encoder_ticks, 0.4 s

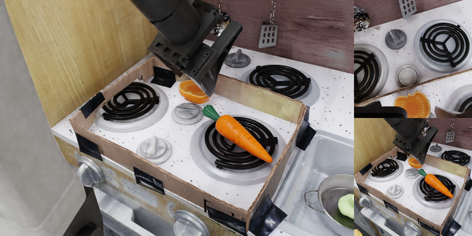R joints 18 94 56 -22 19 31, 348 75 43, 54 -17 -82, -32 -95 -1, 74. Camera -20 -160 340, 61 45 -65, 55 -83 -7
2248,3119,2680,1800,2264,2405,74

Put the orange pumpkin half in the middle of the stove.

2246,3063,2790,1648,2261,2406,74
